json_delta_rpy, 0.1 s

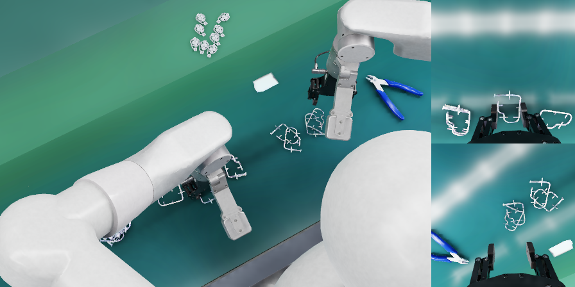R 378 -237 100, 0 0 -100, 54 84 0, 46. L 357 62 12, 1 0 -100, -2 100 0, 33. Camera 19 227 1221, 32 -18 -93, -49 -87 0

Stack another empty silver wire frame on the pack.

{"right": {"grip": 0.64}, "left": {"position": {"x": 0.0, "y": -0.4, "z": 0.9}, "grip": 0.40}}
